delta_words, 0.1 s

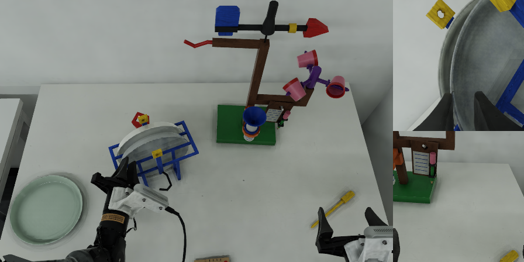R 299 699 204, 1 34 94, 100 -2 -1, 88. L -160 749 338, 8 14 99, 69 71 -16, 13. Camera 912, 0 87 50, 100 0 0

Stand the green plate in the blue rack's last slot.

R tipaway 0 open 1 L left 1 up 6 near 7 tipaway 1
